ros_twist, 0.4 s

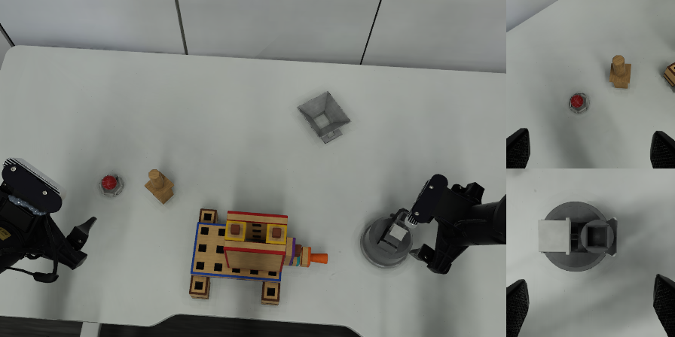R 293 -283 143, 20 24 -95, 89 -44 7, 88. L 242 278 264, 65 -17 -74, -49 -84 -24, 83. Camera 28 -14 943, 40 4 -92, 9 -100 0

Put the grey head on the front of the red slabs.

right_twist: {linear: {x: -0.012, y: 0.012, z: -0.044}, angular: {x: 0.01, y: 0.10, z: -0.02}}
right_gripper: {position: 0.088}
left_twist: {linear: {x: -0.019, y: 0.031, z: -0.004}, angular: {x: 0.00, y: -0.05, z: 0.16}}
left_gripper: {position: 0.084}
